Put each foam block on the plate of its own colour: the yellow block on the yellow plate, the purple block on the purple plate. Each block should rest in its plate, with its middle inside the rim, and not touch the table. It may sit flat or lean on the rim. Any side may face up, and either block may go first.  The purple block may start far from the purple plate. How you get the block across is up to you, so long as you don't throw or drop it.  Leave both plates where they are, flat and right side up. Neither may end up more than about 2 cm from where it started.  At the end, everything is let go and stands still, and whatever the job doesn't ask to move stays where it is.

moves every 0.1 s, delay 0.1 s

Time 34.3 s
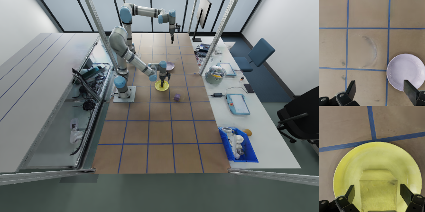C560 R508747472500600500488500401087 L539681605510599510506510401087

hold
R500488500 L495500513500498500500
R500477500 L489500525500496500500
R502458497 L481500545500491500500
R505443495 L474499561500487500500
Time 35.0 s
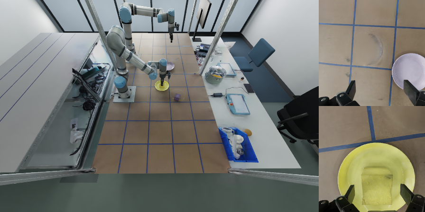C560 R508739471499600500488500401087 L535681614509599511512510401087

R545450452500508500500 L481500542500492500500
R558460439499511500500 L488500527500495500500
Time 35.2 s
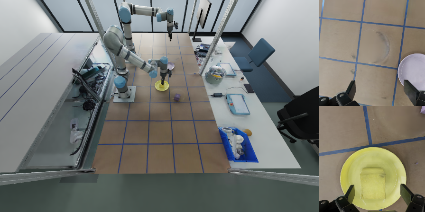C560 R511732468500600501487500401087 L532681621508599511517510402087

R567474428499513500500 L493500515
R573486421499514500500 L496499507
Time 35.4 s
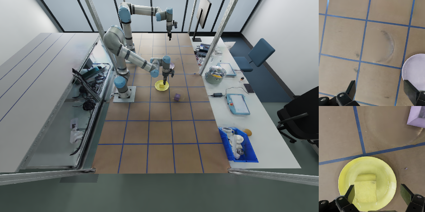C560 R518726462500600500483500401087 L530681625508599512520510402087

R575495418499515500500 L498499503
R576500417500515500500
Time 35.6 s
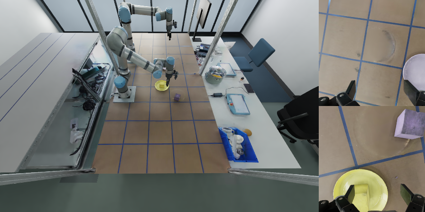C560 R526724453500600500477500403087 L530681626508599512520510403087

R571503422500514500500
R565504428500512500500
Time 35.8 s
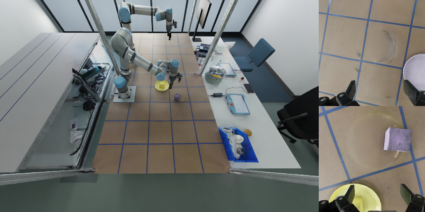C560 R536724443500600500471500404087 L530681626508599512520510403087

R554504441500509500500
R544504452500506500500
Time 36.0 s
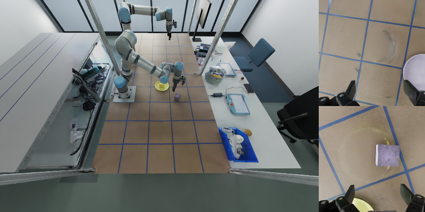C560 R544725435500600500466500406087 L529681626508599512520510403087

R530503467500504500500
R518502480
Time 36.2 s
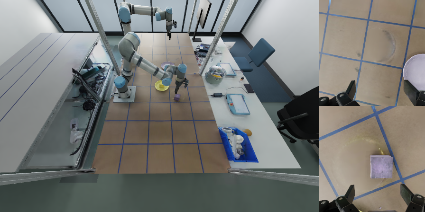C560 R550725429500600500463500407087 L529681626508599512521510403087

R510501489
R505500494
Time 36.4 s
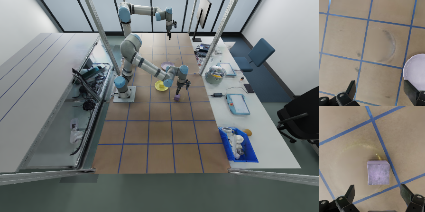C560 R552725426500600500462500407087 L529681626508599512521510403087

R502500497
R501499498
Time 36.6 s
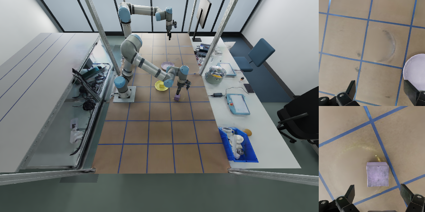C560 R553726425500600500462500407087 L529681626508599512520510403087

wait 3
R501510497
R501520495
R502536495500499500500
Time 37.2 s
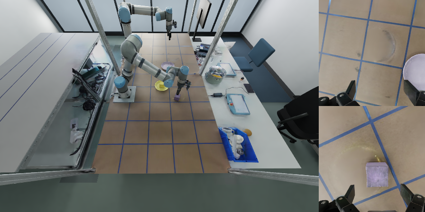C560 R553726425500600500462500407087 L529681626508599512520510403087

R501549495
R500553496
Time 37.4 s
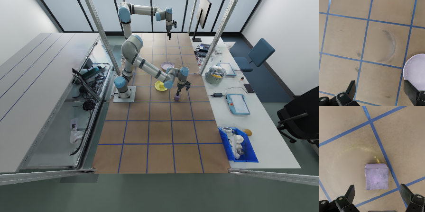C560 R553729424500600500462500407087 L529681626508599512520510403087

R500553498
R500546499
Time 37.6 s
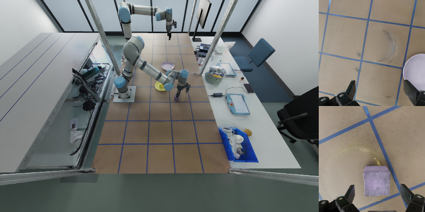C560 R554736423500600500463500407087 L529681626508599512520510403087

R499539500
R499529500500500500460
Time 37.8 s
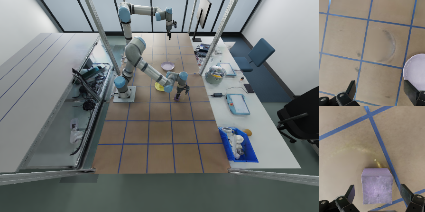C560 R554742423500600500463500407087 L529681626508599512520510403087

R499521500500500500460
R499513500500500500460
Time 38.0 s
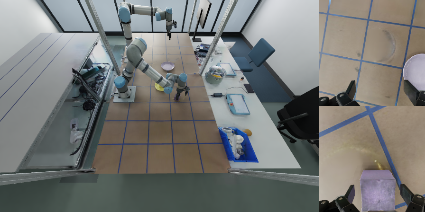C560 R554745423500600500463500407087 L529681626508599512520510403087

R499508500
R500504500500500500460
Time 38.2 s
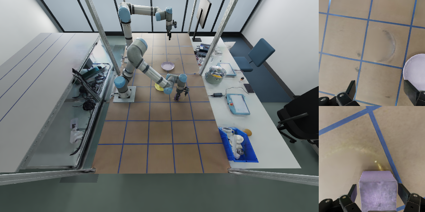C560 R553747423500600500463500407073 L529681626508599512520510403087

R500502500500500500460
R500501500500500500460
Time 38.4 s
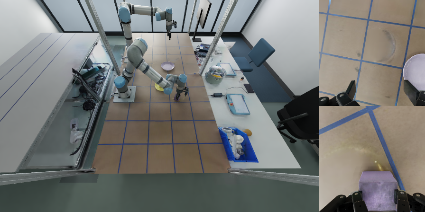C560 R553748423500600500463500407051 L529681626508599512520510403087

R500501500500500500460
R500500500500500500460
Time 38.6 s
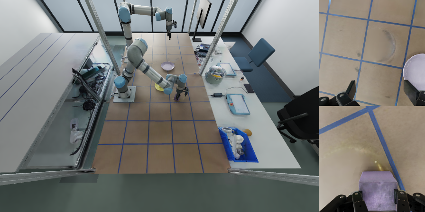C560 R554748423500600500463500407051 L529681626508599512520510403087

R499489500
R499478500
R499458504
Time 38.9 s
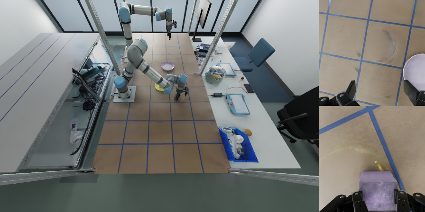C560 R553748423500600500463500407051 L529681626508599512520510403087

R500439507
R497431525
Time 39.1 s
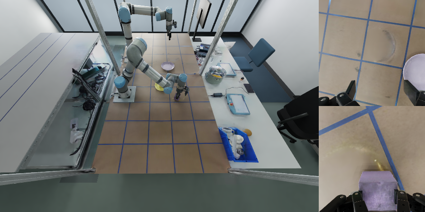C560 R553744423499600500463500407051 L529681626508599512520510403087

R494428542
R489438566
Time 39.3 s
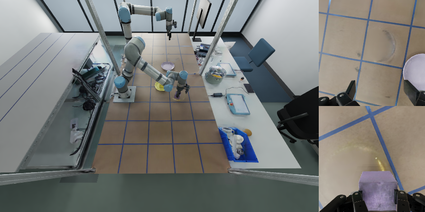C560 R553736425499600500463500407051 L529681626508599512520510403087

R486448584
R483464598
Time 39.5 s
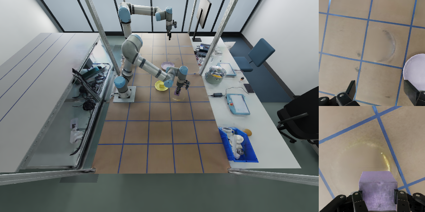C560 R552729432499600500463500407051 L529681626508599512520510403087

R482475607
R480485611
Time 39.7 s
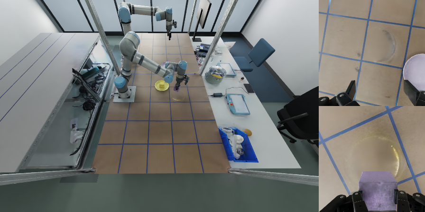C560 R550724444500600500463500407051 L529681626508599512520510403087

R479492614
R479495615
